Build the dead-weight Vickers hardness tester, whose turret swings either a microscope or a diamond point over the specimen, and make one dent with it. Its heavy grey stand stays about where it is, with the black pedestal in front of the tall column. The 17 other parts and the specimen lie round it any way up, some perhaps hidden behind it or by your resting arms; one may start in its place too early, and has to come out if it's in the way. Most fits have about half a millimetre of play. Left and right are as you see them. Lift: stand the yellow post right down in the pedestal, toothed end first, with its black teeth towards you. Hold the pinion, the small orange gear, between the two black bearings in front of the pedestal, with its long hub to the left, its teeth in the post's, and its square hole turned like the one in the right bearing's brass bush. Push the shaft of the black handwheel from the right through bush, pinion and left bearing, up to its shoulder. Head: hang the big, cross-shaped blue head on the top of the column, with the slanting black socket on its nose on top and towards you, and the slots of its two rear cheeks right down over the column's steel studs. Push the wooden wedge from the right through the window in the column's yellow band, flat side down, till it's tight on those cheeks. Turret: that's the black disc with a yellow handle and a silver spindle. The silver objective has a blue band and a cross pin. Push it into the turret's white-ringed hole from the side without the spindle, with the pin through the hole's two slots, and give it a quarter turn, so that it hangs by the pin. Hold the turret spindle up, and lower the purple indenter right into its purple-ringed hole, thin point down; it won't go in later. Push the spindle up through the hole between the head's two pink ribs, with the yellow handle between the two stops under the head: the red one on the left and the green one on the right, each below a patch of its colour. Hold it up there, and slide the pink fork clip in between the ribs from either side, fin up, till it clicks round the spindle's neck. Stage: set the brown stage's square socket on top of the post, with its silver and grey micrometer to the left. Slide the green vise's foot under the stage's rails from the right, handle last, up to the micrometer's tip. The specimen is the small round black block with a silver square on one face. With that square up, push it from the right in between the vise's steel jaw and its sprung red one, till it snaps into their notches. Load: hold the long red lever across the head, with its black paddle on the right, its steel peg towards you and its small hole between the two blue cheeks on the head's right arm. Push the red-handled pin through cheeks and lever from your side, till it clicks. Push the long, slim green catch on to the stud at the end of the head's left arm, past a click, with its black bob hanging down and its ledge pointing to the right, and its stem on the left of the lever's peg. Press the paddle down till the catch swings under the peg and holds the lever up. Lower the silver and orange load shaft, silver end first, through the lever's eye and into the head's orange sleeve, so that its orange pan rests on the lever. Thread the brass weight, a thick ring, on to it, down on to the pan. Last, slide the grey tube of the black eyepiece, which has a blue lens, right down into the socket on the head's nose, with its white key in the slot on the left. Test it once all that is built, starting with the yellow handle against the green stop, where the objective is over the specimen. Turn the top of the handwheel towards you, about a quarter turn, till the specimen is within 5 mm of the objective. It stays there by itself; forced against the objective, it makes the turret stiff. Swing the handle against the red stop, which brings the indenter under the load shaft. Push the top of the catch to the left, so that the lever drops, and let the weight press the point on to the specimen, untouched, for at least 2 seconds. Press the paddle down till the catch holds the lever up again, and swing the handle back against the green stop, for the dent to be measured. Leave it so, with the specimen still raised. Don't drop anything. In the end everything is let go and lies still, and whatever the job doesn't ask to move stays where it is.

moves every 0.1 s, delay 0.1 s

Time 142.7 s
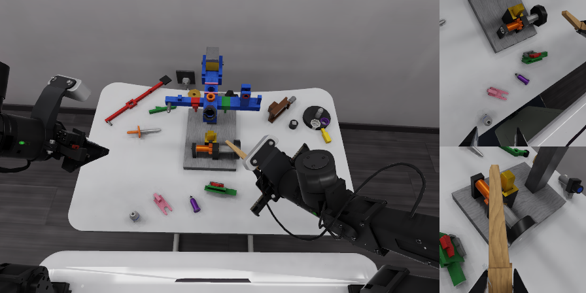C562 R517643316446555563562476574016 L451612308556578528578462450029

R468484497513491503490 L520509495498509493500
R466483497513490503490 L520515499498507494500
R467483498512490503490 L518516500498505496500
R466481499513490504490 L511508501499502497500
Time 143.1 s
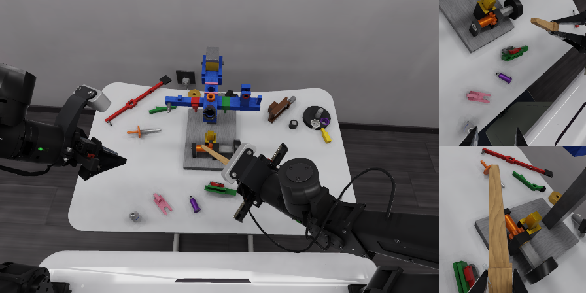C562 R505638314436545562553468578016 L458617306563575520570457443029

R464482498513489504490 L505501501
R468484498512490503490 L502499500
R466484498512488504490 L502500499
R463485498513485504490 L502500499
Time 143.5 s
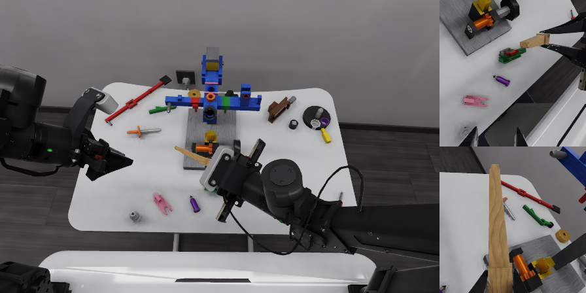C562 R493634313427536558544459580016 L459618307563575520570457443029

R472488498511488503490 L502500499
R474488498511488503490
R474489499512487503490
R477490498511488503490
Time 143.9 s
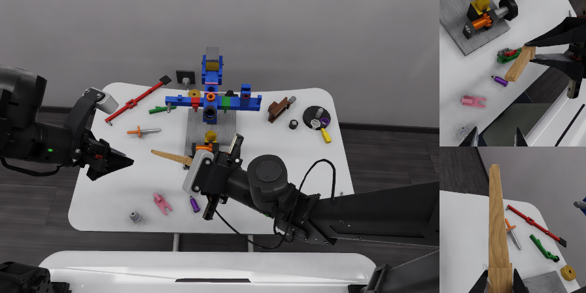C562 R482632313417527549532451581016 L459618307564574520569455443029

R481491498510489503490
R483492499510490503490
R484493499510490503490
R488493500508492503490
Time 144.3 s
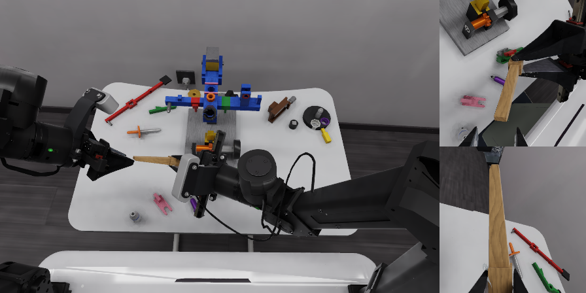C562 R475630312411520541523443579016 L459618307564574520569455443029

R490494500508493502490
R491495500508493502490
R491496499508493502490
R492495499508493503490
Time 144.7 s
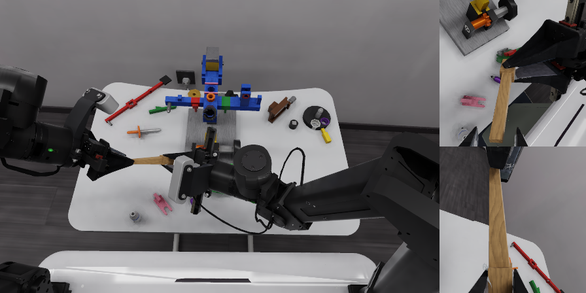C562 R472630313408517535518438576016 L459618307564574520569455443029

R492495499508493503490
R495496499506495502490
R497496499503498501490
R499497500
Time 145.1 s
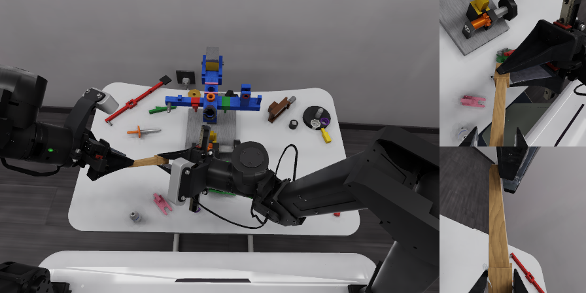C562 R470629312405513530514434573016 L459618307564574520569455443029

R500498501
R500498501
R500498500
hold
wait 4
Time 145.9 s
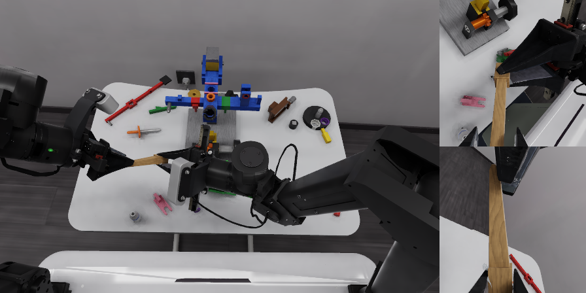C562 R470629313405512530514433573016 L459618307564574520569455443029

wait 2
L504505501
L508509502
L509510504501501500500
L506508506
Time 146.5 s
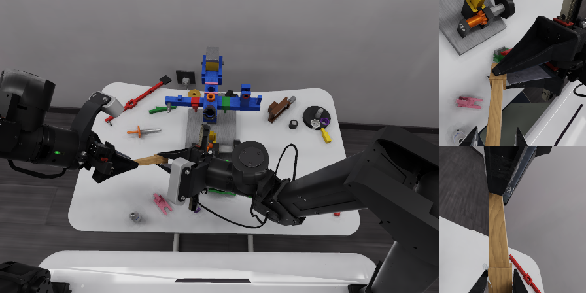C562 R470629313405512530514433573016 L461620306565574518568454443029

L503506505
L503506504
L503506504
L503506505
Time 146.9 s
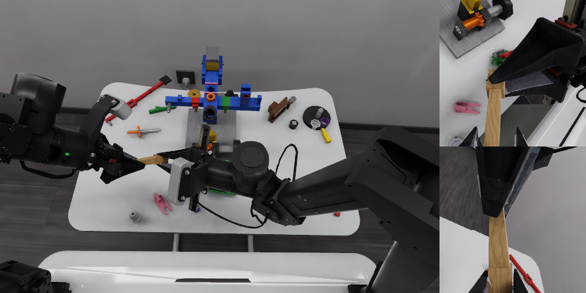C562 R470629312405512530514433573016 L464622307566573518567454442029

L503506505
L502504504
L500503504
L499502503501499501495
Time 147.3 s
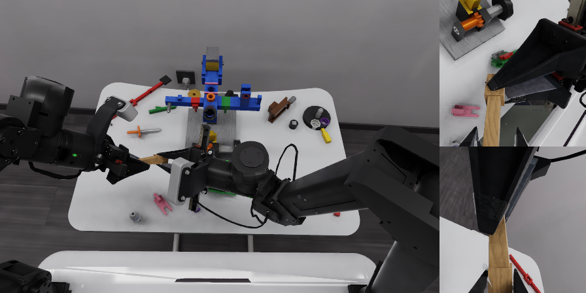C562 R470629312405512530514433573016 L465624308566573518567454442029

L498502503501499502495
L498501503
L498501503
L499500502
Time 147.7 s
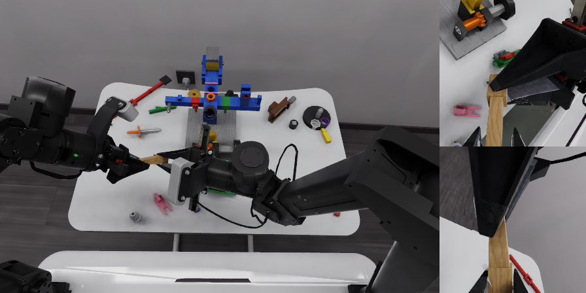C562 R470629312405512530514433573016 L465624308565574518568455443024

hold
L500499501501500500475
L500499501500500500475
L500499500500500500488
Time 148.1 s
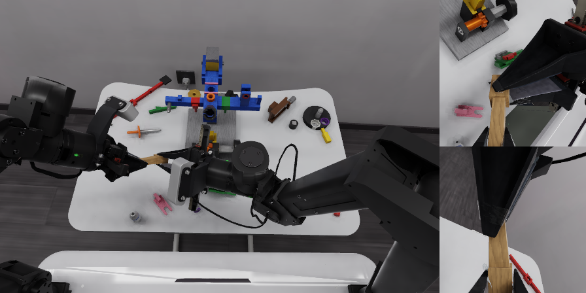C562 R470629313405512530515433573016 L465624308564574519568455442010

L499500500500500500491
L499500500500500500491
L499500500500499500491
hold
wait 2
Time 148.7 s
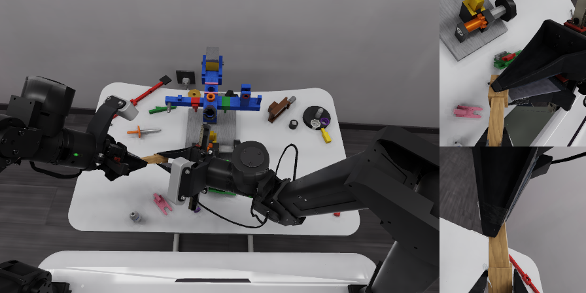C562 R470628313405512530515433573016 L465624308565574519568455443009

hold
R500501500500499500522
R500501500500499500522
R500501499500499500518
L502499499
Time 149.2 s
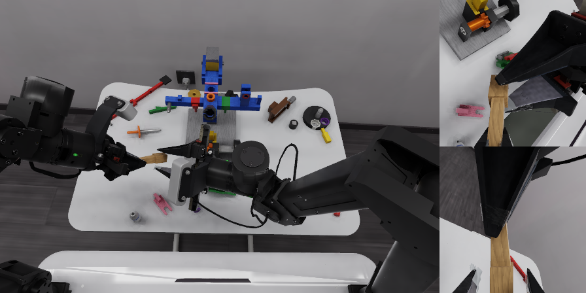C562 R470628312405512529514433573036 L464624308564575520569456443009

L502499499
L502499499
hold
R505499499
R510498497
R515497495
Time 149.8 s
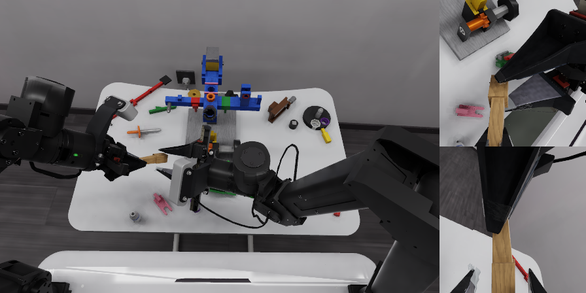C562 R471629312405513529514433573036 L465624308564574519569456443009

R517494494
R519495494
R519495493
R527496497498502500500 L506497498504502497491
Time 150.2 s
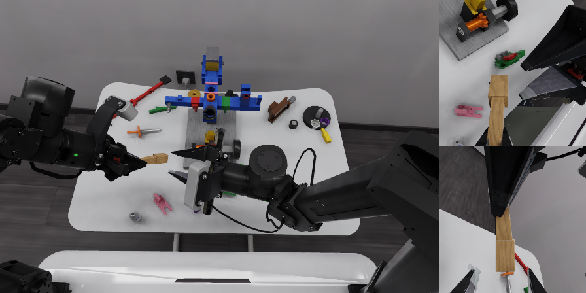C562 R479628310405513530514433573036 L465624308564574519569455443009

R534496500496504500500 L512494496508503495491
R538498503494505499500 L515491495511504494491
R525501501495502499500 L510494498508502496491
R525502503494503498500 L510494498507502496491
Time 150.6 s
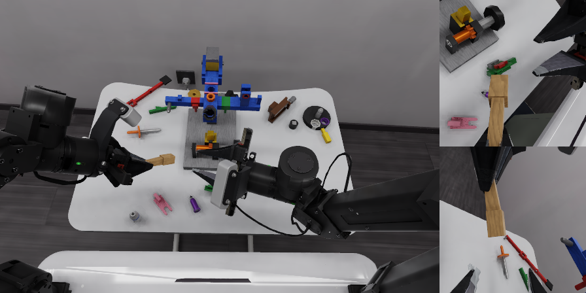C562 R491626311407514535518436574036 L469622306569568524563458435009

R530503506492506498500 L512493496508502495491
R537503509490508498500 L515491495510503494491
R525505505492505499500 L510493498508501495491
R525505504492505499500 L510493499508501496491
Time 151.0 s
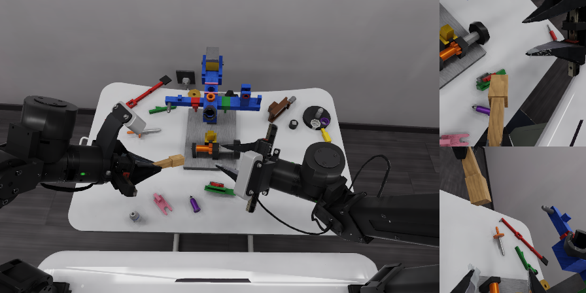C562 R503626314411518541524441577036 L474619304575560527558460429009

R531505505491506499500 L512492497509502496491
R538504507490508499500 L515490497511502495491
R525506503492505499500 L510493500509500496491
R524506502492505500500 L510492500509500496491
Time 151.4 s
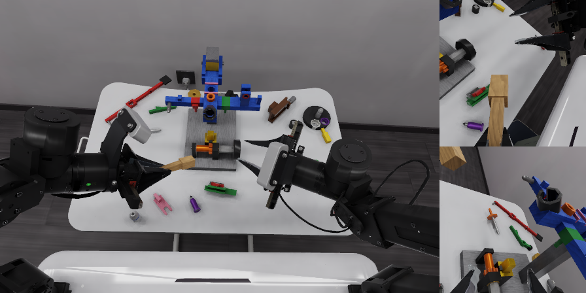C562 R515627317415522548531448579036 L479617301580552530552464422009

R531506503491507500500 L512491499510501495491
R538505505491509500500 L514489498511502494491
R525506502492506500500 L510492501508500496491
R524506501492506500500 L510491500509500496491
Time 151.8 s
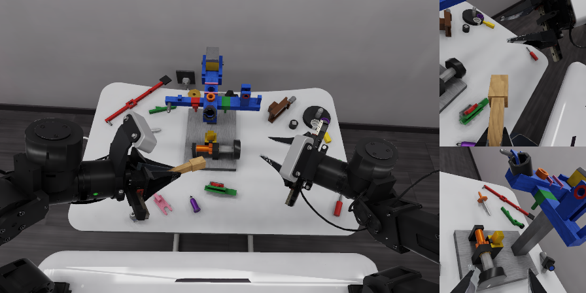C562 R526627319420526554539454580036 L484614299584544531547469417010

R530505502492508500500 L511490499510501495491
R537505504491510501500 L513488498512501494491
R525505501493506501500 L509490501509500495491
R524503502494505500500 L508490500509500495491
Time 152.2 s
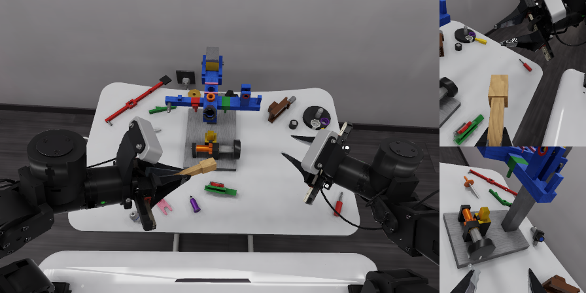C562 R538629321427530561549461578036 L488611297588535532542476412010

R530501504494507500500 L510489498510500494491
R537502505493510500500 L512487497511501493491
R524503501494506501500 L508489501509500495491
R523502502494505501500 L503493503505498497491
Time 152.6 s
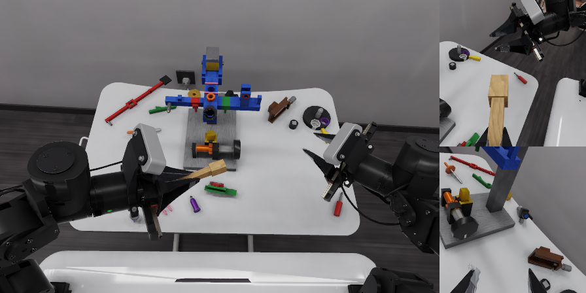C562 R550629323435534567558466574036 L492608295591526532537482409010

R529501504493507501500 L500498504502498499491
R536502506492509501500 L499499504
R523503502493505501500 L499498504
R523503501493505501500 L499498504
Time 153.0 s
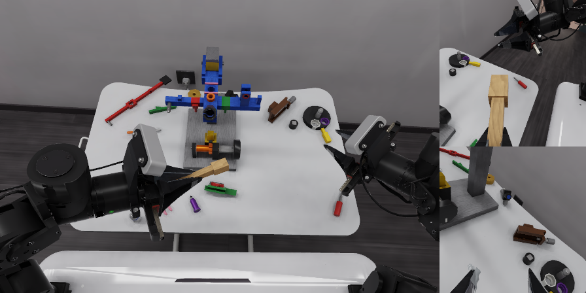C562 R561629326441539571565471570036 L492608295591525532537483409010

R529502502492506502500 L499499504
R536503504491508502500 L500499503
R522502501494505502500
R496495495495494503500
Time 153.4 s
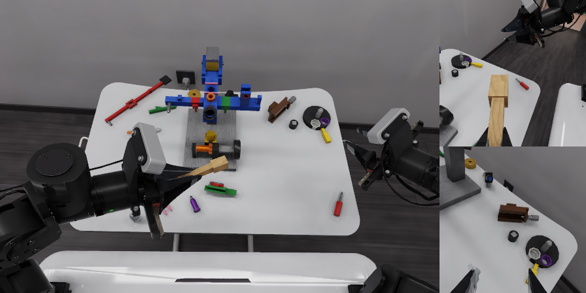C562 R574630328449545573573478564036 L492608296591524534538483409010

R476488492495484504500
R464485488494481504500
R460487485493481504500
R467490486494486503500
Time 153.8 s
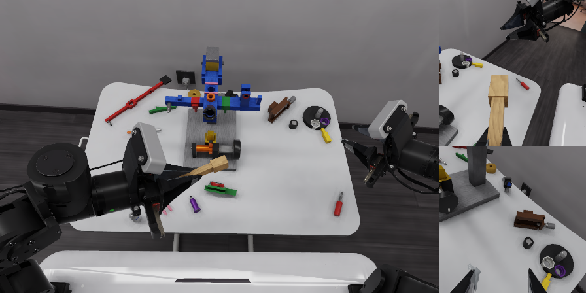C562 R564625326435548559560483579036 L492608296591525534538483409010

R468490486494486503500
R465489484493485503500
R470489486494487502500
R470490484493486502500
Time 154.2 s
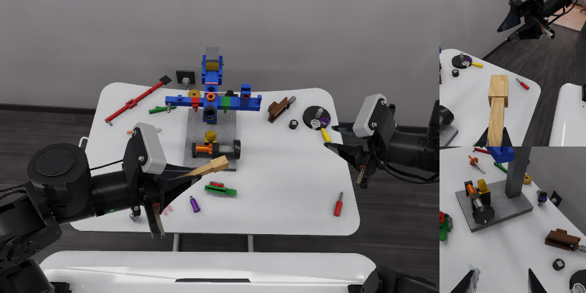C562 R552621322425550544545489589036 L492608296591525534538483409010

R467488482493484501500
R473490484494487501500
R474490484493487501500
R471489483492485500500
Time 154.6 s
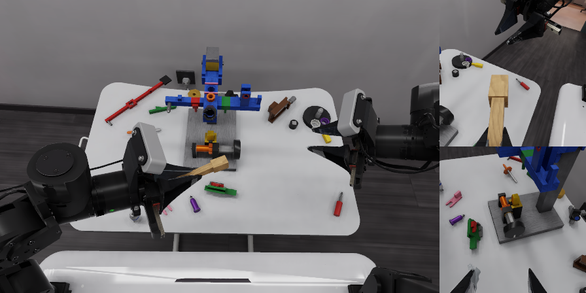C562 R543617317419552528530494595036 L492607296591524534538483409010

R476491485493488500500
R477490484493487499496
R473488483492484499500
R479490486494488500500
